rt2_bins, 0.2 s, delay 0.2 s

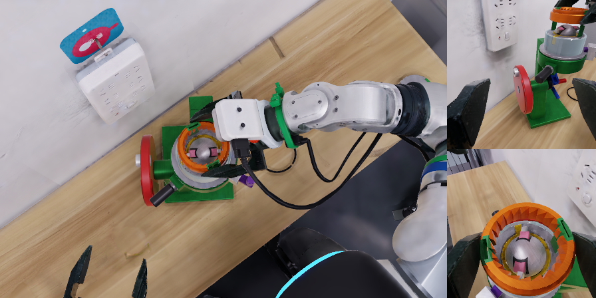R 280 -22 271, 36 80 -48, 91 -42 -1, 71. L 226 167 244, 62 -78 -5, -78 -62 0, 70. Camera 127 59 1050, 17 -12 -98, -60 -80 0

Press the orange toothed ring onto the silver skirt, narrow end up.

0 127 128 124 128 127 129 65 128 128 128 128 128 128 31
